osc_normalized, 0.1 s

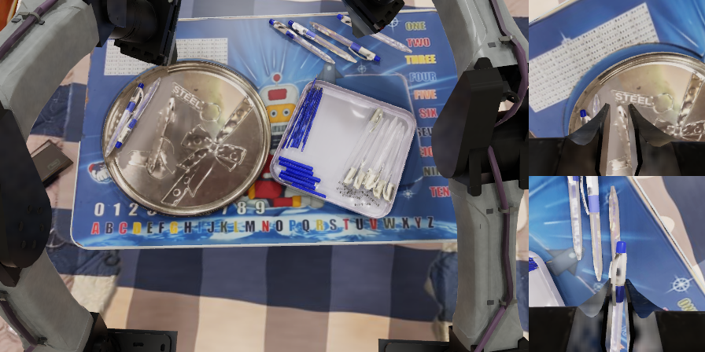R 528 -121 57, 21 39 -90, 83 -56 -5, 11. L 451 184 89, 46 -26 -85, -38 -92 8, 18. Camera 53 8 733, 30 3 -95, 4 -100 -2

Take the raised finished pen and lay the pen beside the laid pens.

[0.004, 0.003, -0.038, 0.000, 0.000, 0.000, 0.84, -0.004, 0.010, -0.027, 0.013, 0.020, -0.002, 0.60]
